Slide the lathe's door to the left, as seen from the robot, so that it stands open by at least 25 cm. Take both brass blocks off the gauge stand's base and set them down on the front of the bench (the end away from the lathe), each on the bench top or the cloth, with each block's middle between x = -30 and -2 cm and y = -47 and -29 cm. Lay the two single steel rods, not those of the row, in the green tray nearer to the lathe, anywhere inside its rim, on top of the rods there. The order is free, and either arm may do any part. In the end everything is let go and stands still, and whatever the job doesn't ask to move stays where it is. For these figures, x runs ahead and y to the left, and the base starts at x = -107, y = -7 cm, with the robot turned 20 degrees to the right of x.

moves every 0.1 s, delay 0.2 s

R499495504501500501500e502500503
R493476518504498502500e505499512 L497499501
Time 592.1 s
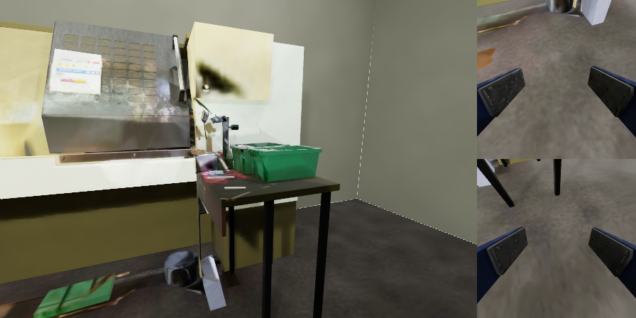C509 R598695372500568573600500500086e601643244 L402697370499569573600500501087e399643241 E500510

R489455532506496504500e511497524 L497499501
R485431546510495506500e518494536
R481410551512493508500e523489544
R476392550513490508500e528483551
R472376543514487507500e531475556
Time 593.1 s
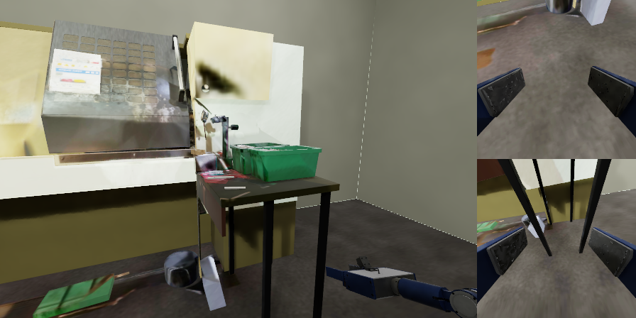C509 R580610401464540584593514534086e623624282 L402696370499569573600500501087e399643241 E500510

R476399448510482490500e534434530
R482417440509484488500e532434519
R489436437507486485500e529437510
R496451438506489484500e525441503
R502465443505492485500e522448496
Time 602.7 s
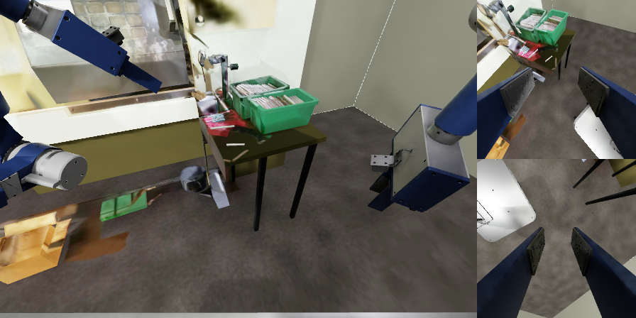C541 R571588317500599515546487588036e627554305 L450544364548571552573500432059e406559319 E500541

B510500503
B515501503
B518501503
B519501504
B519501504
B519501504
B519502504
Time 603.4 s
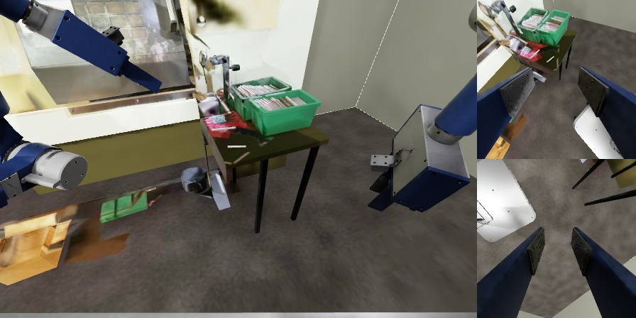C542 R571588319499599515544487589036e627554307 L450544363547571553574500433059e407559318 E500541

B519502503
B519502503
B519502503
B519502504
B519502504
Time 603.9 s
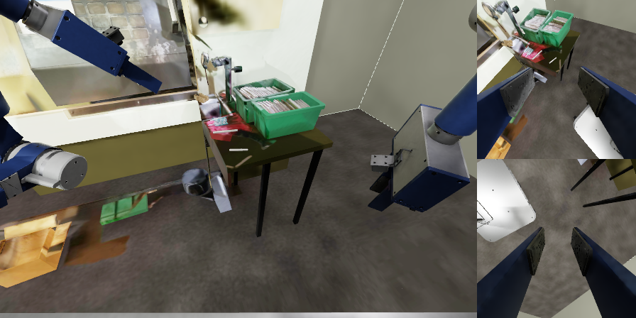C541 R571587318499599515544487589036e628553307 L450543363547571553574500433059e407558317 E500541

B519502504
B519502504
B519501504
B519501503
B519501503
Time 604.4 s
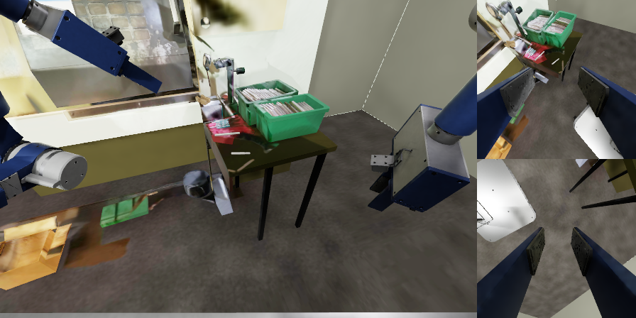C542 R571589318499599515544487589036e627555306 L450545362547571553574500433059e407560316 E500541

B519502503
B519502504
B519502504
B519502504
B519502504
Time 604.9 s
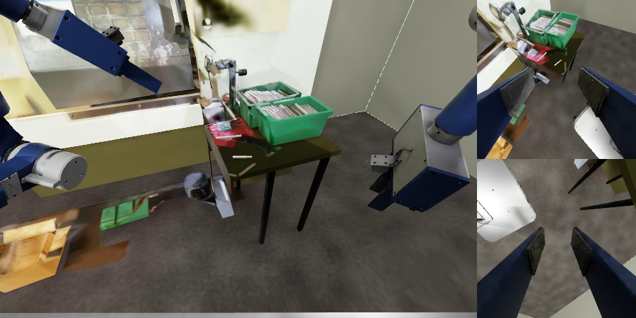C541 R573586318499599515544487589036e629551306 L452541362547571553574500433059e409556316 E500541

B519502504
B520502504
B520502503
B520502503
B519502503
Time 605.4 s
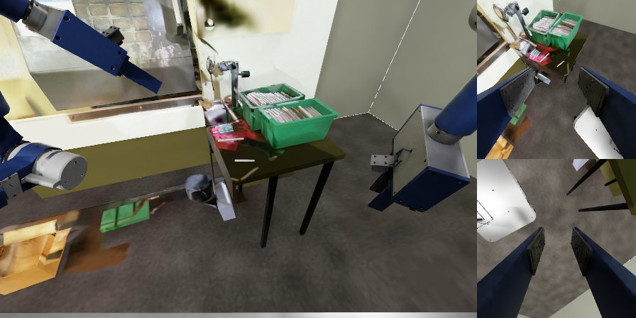C541 R573588318499599515544487589036e629553306 L452543362547571553574500433059e408558317 E500541

B519502504
B519501504
B519501504
B519501504
B519502504
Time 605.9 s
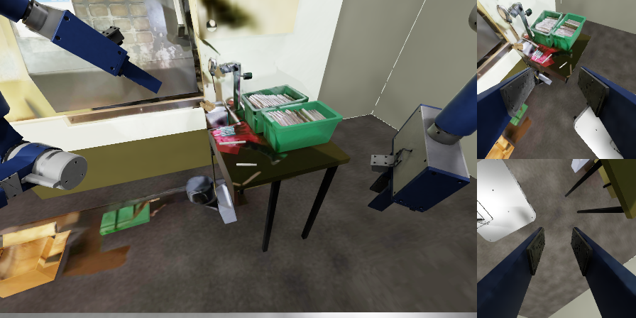C541 R573592319499599515544487589036e629557308 L452547363547571553575500433059e409562317 E500541

B519502504
B519502503
B519502503
B519502504
B519502504
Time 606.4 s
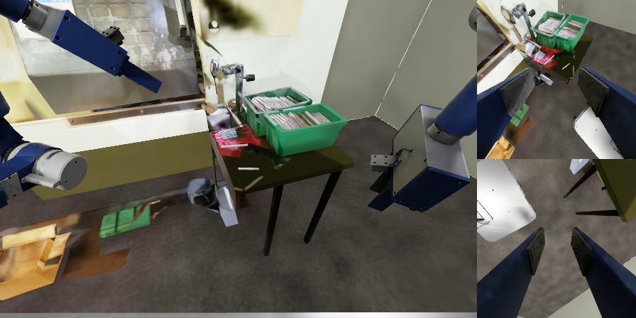C541 R572588319499599515545487588036e628553307 L451543364547571552574500433059e408558319 E500541

B519502504
B519502504
B519502503
B519502503
B519501504
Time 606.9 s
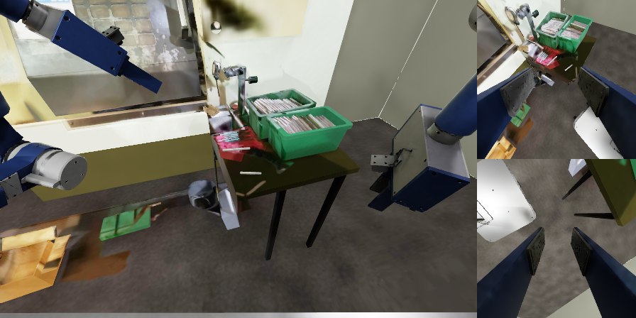C542 R572587318499599515544487589036e628553306 L451543362547571553575500433059e408558316 E500541

B519501504
B519501504
B519502504
B519502503
B519502503
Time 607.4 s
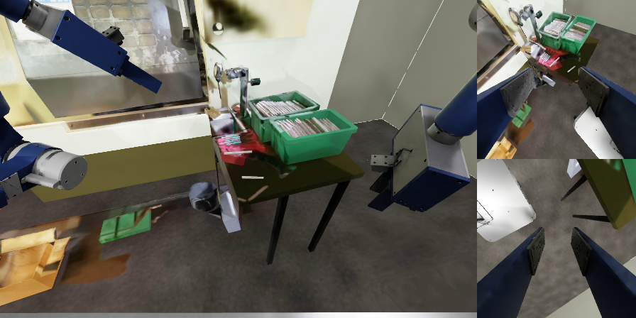C542 R572589318499599515545487588036e628554306 L451544363547571552574500433059e407559318 E500541

B519502504
B519502504
B519502504
B519502504
B520502503
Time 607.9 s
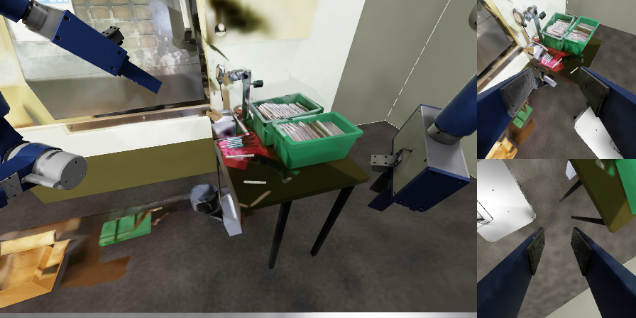C541 R572590321499599515543487589036e629555310 L451545364547571553575500434059e408560318 E500541

B520501503
B520501503
B519501504
B519502504
B519502504
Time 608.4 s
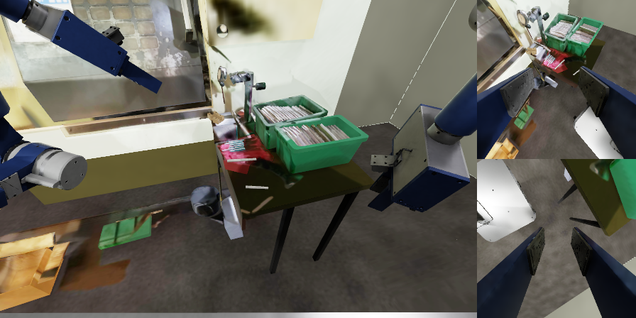C541 R572587319499599515545487588036e628553307 L451543364547571552574500433059e407558319 E500541

B519502504
B519502504
B519502504
B519502503
B519502503
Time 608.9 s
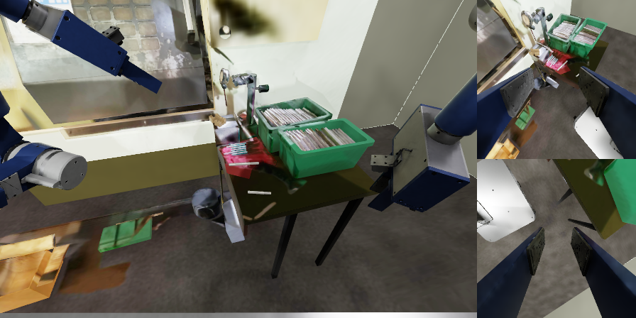C541 R573587320499599515544487589036e629553309 L452543364547571553575500434059e408558317 E500541

B519502504
B519502504
B519501504
B519501504
B519501503
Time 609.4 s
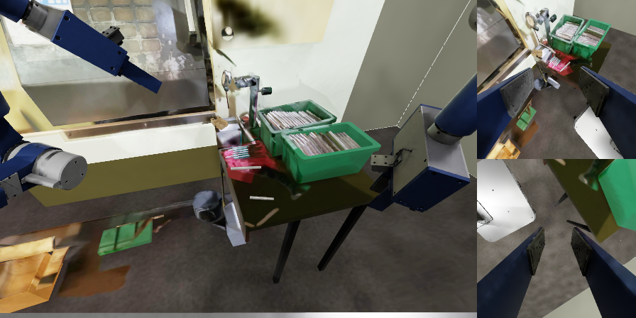C541 R571590320499599515545487589036e627556309 L450546365547571553574500433059e407561319 E500541

B519502503
B519502504
B520502504
B520502504
B520502504
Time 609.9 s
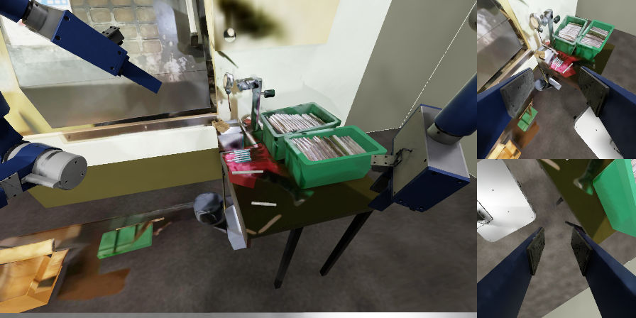C541 R574589316499599515544487589036e631555304 L453545361547571553574500433059e410560315 E500541

B519502503
B519502503
B519501504
B519501504
B519501504
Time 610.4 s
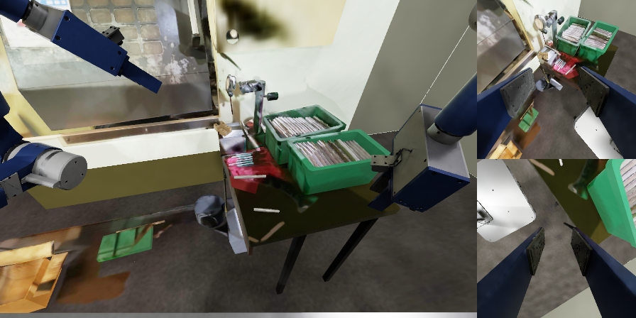C541 R574587319499599515544487589036e630553307 L453543363547571553574500433059e409558318 E500541

B519502504
B519502503
B519502503
B519502503
B519502504
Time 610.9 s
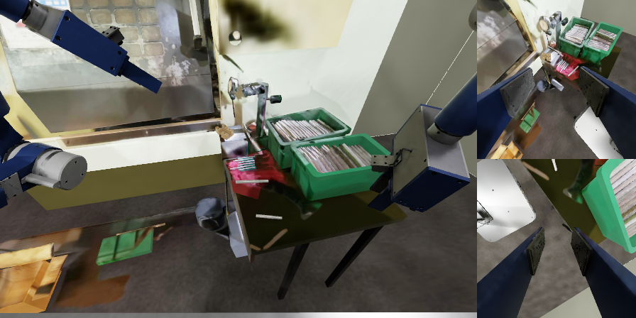C541 R570588318499599515545487588036e626553306 L450543363547571553574500433059e406558317 E500541

B519502504
B519502504
B519501504
B519501503
B520501503
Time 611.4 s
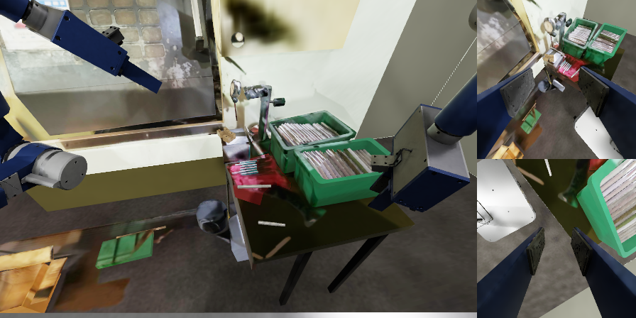C541 R572589317499599515545487589036e628555305 L451545362547571553574500433059e408560316 E500541

B520502504
B520502504
B519502504
B519502504
B519502504
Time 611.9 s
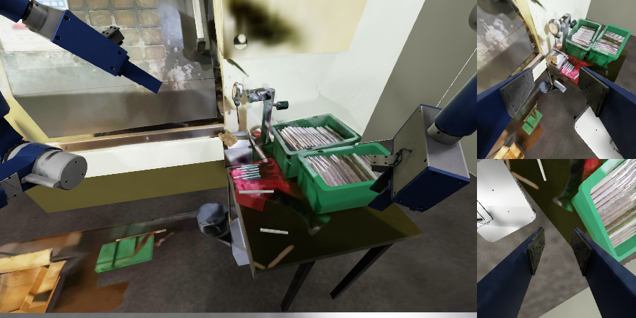C541 R571587313499599515546487588036e627552300 L451542359548571552573500432059e407557314 E500541

B519502503
B519501503
B519501503
B519501504
B519502504
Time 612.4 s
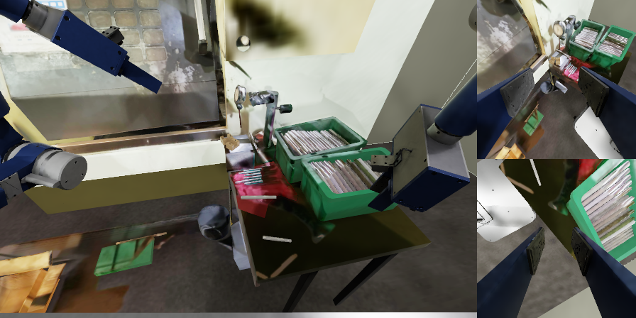C541 R570586319499599515544487589036e626551307 L449541363547571553574500433059e406556317 E500541

B520502504
B520502504
B520502504
B519502504
B519502504
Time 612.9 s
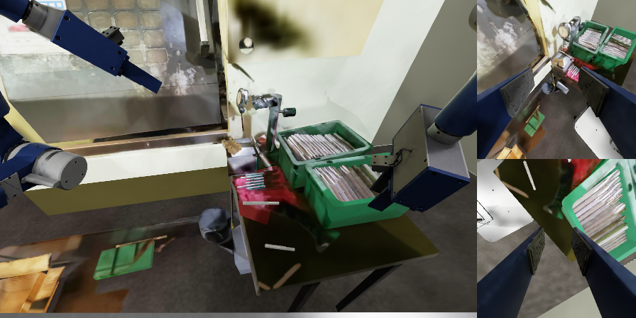C542 R572588317499599515543487589036e628554306 L451544360547571553575500434059e408559314 E500541

B519501503
B519501503
B519501503
B519502504
B519502504
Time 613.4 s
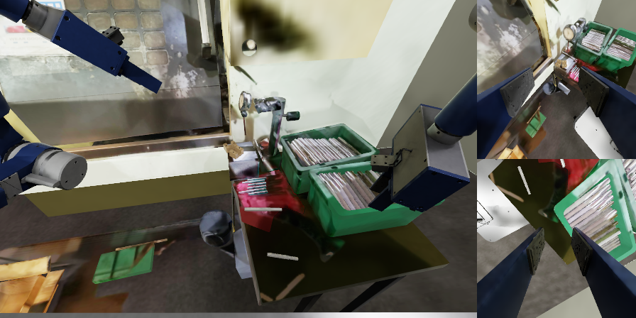C541 R576588317499599515545487588036e632553305 L455543362548571552574500433059e412558317 E500541

B519502504
B519502504
B520502503
B515501502
B510501502
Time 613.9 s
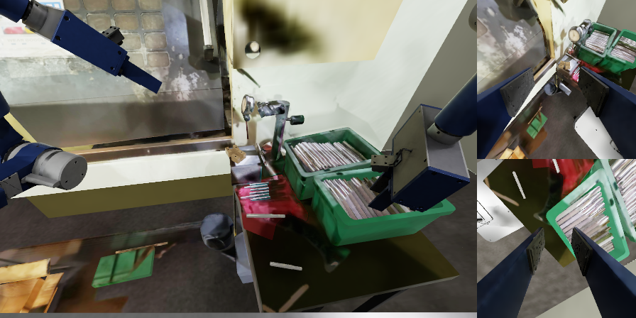C541 R572587315500599515547487587036e627553301 L452543363549571551572500431059e407558319 E500541

hold
hold
hold
hold
hold
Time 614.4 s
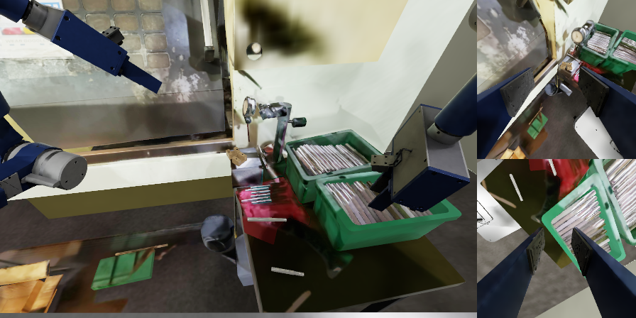C541 R571588323500599515546487588036e627553310 L451543369548571552573500432059e407558324 E500541

R494504500499499500500e497501502
R478517499497496500500e489505506
R459534495494493500500e479509510
R446550490493491500500e471514512
R441560484493490500500e465516512
R443566478493489499500e462517511
R449566474495489498500e462515509
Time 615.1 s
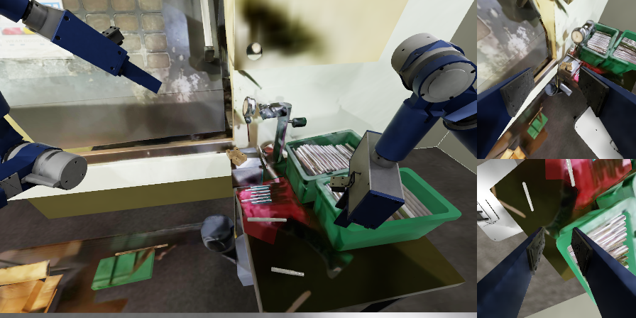C541 R553604320498600507537494593036e618557314 L451543369548571552573500432059e407558324 E500541

R459559474497489498500e466513506
R471547479498491499500e473510504
R484528487499495500500e484506502
R494510495e494502501
R499502499
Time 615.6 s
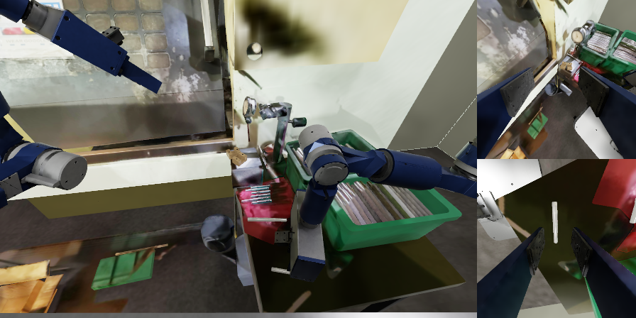C541 R531634309500600499520501598036e602564318 L451543369548571552573500432059e407558324 E500541

hold
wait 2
R500506501500499499500
R501512501
R501515501
R500515500
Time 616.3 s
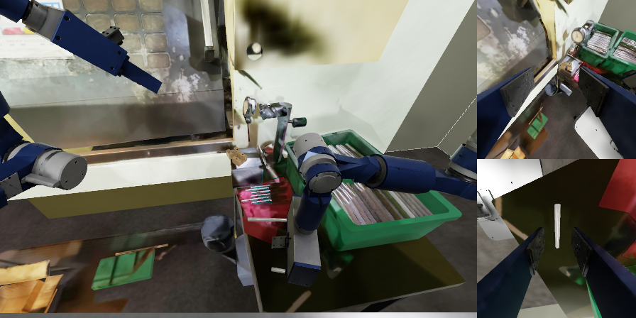C541 R531637309500600500519500598036e600566318 L451543369548571552573500432059e407558324 E500541

R500512500
R500509500
R500508500
R500506500
R500505500
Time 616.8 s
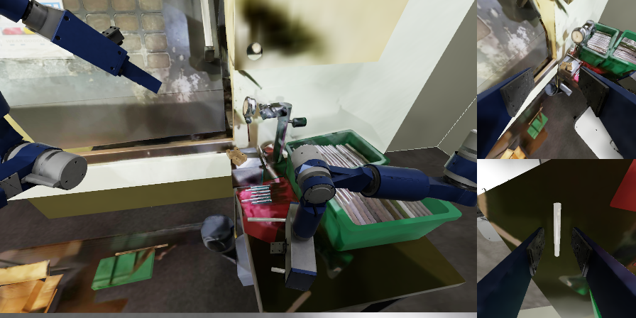C541 R531643309500600499519500598036e601569318 L451543369548571552573500432059e407558324 E500541

R500505500
R501505500
R500505500
R500503500
hold
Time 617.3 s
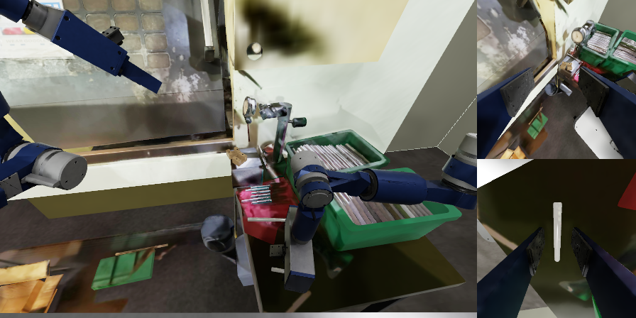C541 R531646309500600499519500598036e601571317 L451543369548571552573500432059e407558324 E500541

hold
hold
hold
R500500500501499500465
R500500500501499500465
R500499500500500500487
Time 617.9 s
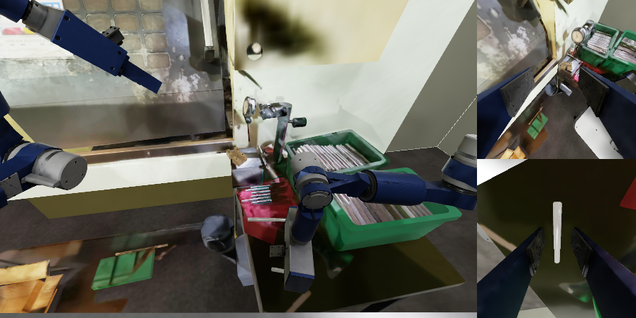C541 R531647309500600500519500598025e601571317 L451543369548571552573500432059e407558324 E500541

R500499500500500500492
R500500500500500500492
R500500500500500500492
R500487500
R500475499
R500482500
R500495500
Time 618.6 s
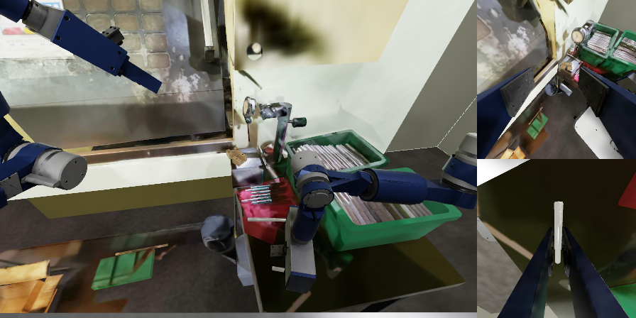C541 R531644309501600500518500598009e601570318 L451543369548571552573500432059e407558324 E500541

hold
hold
R500490504501498502492e504494500
R499467511502492505492e512481500
R499441518505485508492e519466499
R501427519508481509492e523459497
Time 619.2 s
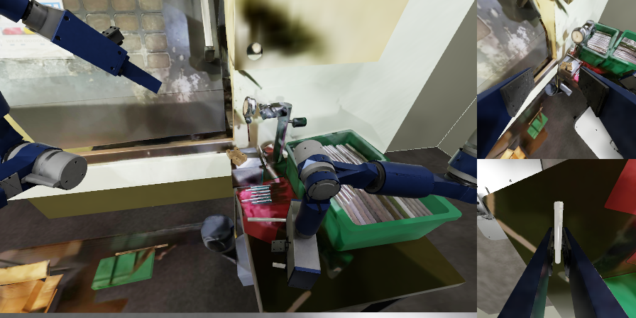C541 R531638310498600500515500599009e602565318 L451543369548571552573500432059e407558324 E500541

R503431514508482508492e522461494
R503453508506488505492e515474495
R502480503503495502492e506489497
R500496501
hold
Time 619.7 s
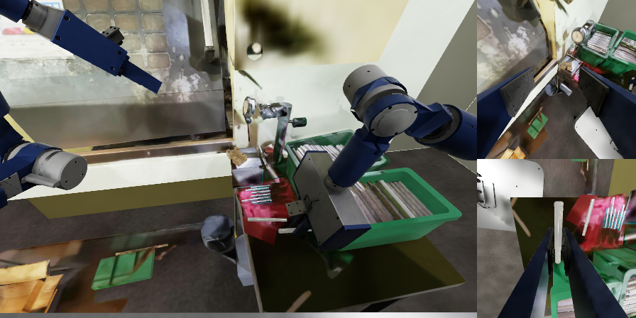C541 R531609317485598510489489599009e611550316 L451543369548571552573500432059e407558324 E500541

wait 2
R500499503e501499500
R499498510e501499500
R498497520e502498499
R498495530500500501492e503497499
R500494540501500502492e505497498
